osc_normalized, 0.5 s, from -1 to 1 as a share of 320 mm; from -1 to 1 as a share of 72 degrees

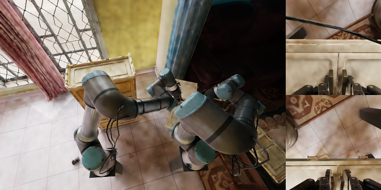R 353 -382 740, 7 45 -89, -96 28 7, 30. L 384 -268 716, -16 -47 -87, 95 -32 0, 37. Camera -124 43 1628, 54 -3 -84, -6 -100 0

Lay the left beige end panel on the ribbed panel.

[-0.050, -0.437, -0.151, -0.050, 0.204, 0.178, 0.31, 0.181, 0.259, 0.297, 0.002, 0.011, 0.115, 0.99]
